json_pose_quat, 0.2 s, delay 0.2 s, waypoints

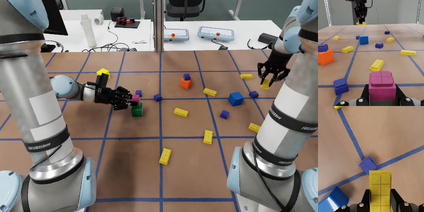R 538 -498 114, 0 1 -100, -40 -92 0, 31. L 460 110 82, 1 -97 -26, -100 -1 -1, 32. Camera -138 6 668, 69 0 -72, -1 -100 -1
{"right": {"position": [0.538, -0.498, 0.114], "rotation": [0.002, -0.979, 0.206, 0.002], "gripper": 0.031}, "left": {"position": [0.460, 0.110, 0.082], "rotation": [0.426, 0.563, -0.560, 0.434], "gripper": 0.032}}

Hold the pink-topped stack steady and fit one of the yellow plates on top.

{"right": {"position": [0.515, -0.331, 0.134], "rotation": [0.001, -0.926, 0.378, 0.000], "gripper": 0.000}, "left": {"position": [0.459, 0.111, 0.082], "rotation": [0.424, 0.566, -0.559, 0.432], "gripper": 0.000}}
